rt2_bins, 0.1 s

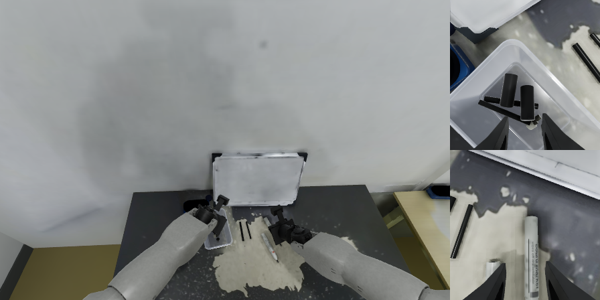R 534 -156 68, 54 26 -80, 42 -91 -1, 35. L 541 88 90, 32 -19 -93, -50 -87 0, 30. Base. Camera 161 62 1001, 65 0 -76, 1 -100 2

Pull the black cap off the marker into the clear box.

0 124 119 142 129 123 127 152 121 132 141 121 118 129 166 128 128 128
